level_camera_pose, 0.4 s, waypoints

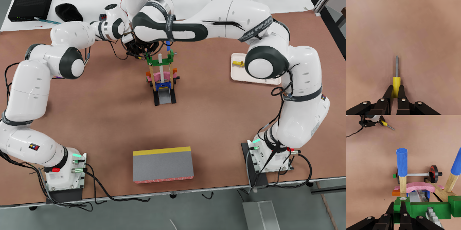R -134 762 674, 1 100 1, 99 -1 14, 11. L -249 1033 912, 23 97 -9, -39 1 -92, 11. Camera 1050, -1 91 42, 100 1 0
R466691419501600501599499514011 L438758478523597491461501408011

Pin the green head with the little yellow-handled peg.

R466691419501600501599499514000 L437747478524597491462500408000
